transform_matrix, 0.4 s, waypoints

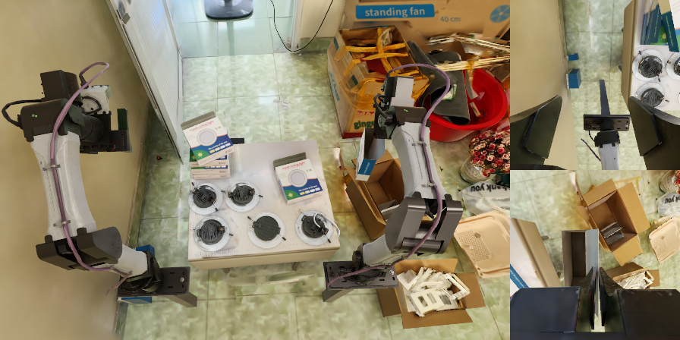R 364 -394 205, 57 -29 -77, -24 -95 18, 4. L 280 359 305, 49 0 -87, 0 -100 0, 87. Camera -165 -12 962, 49 1 -87, -3 -100 -2
right matrix: 0.788 -0.239 0.568 0.364 -0.083 -0.954 -0.287 -0.394 0.610 0.179 -0.772 0.205; gripper: 0.004
left matrix: 0.874 0.002 0.487 0.280 0.000 -1.000 0.005 0.359 0.487 -0.004 -0.874 0.305; gripper: 0.087

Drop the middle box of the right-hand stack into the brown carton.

right matrix: 0.532 -0.753 0.388 0.397 -0.486 -0.647 -0.588 -0.499 0.694 0.125 -0.709 0.134; gripper: 0.001
left matrix: 0.873 0.002 0.487 0.280 0.000 -1.000 0.005 0.359 0.487 -0.004 -0.873 0.305
